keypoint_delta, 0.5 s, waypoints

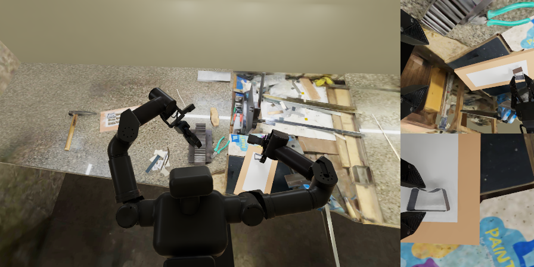R 360 1236 492, 0 100 1, 37 -1 93, 36. L -37 1068 500, 58 64 -51, 45 -77 -46, 61. Camera 1289, -2 88 47, 100 2 0

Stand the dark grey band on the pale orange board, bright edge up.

R506516499504500508496500488 L500500500502496499498503503
